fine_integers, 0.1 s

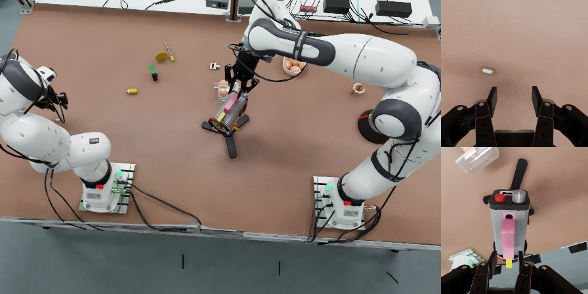R 286 -19 329, -42 24 -88, -49 -87 -1, 36. L 291 771 104, 1 -2 -100, 27 -96 2, 52. Camera -302 10 1276, 36 1 -93, 6 -100 1
28596,-1916,32920,-28227,7366,7237,3632,29121,77149,10398,30946,4319,178,5224

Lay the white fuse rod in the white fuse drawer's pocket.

28588,-1926,32909,-28230,7371,7233,3645,28366,81419,9022,31306,2762,58,5223
